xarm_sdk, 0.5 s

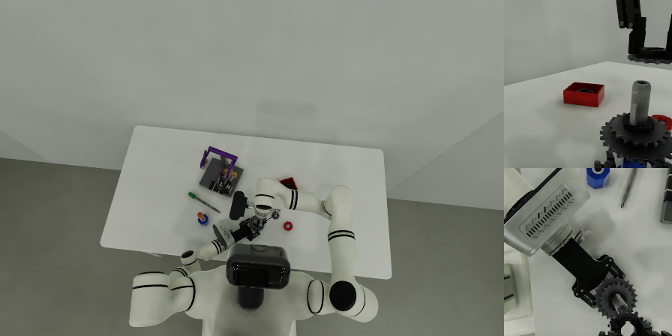R 268 -35 150, 0 0 -100, 99 -17 0, 27. L 269 -17 24, 53 -77 -35, -82 -57 0, 43. Camera 19 3 1282, 38 0 -92, 3 -100 1
right.set_servo_cartesian([267.9, -34.6, 149.9, 179.9, -0.3, 80.1])
right.set_gripper_position(392)
left.set_servo_cartesian([268.6, -17.4, 23.7, 179.4, -69.7, -54.7])
left.set_gripper_position(617)

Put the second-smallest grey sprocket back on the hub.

right.set_servo_cartesian([271.0, -17.6, 136.8, 179.7, -0.3, 80.3])
right.set_gripper_position(0)
left.set_servo_cartesian([268.7, -17.1, 23.5, 179.4, -69.7, -54.8])
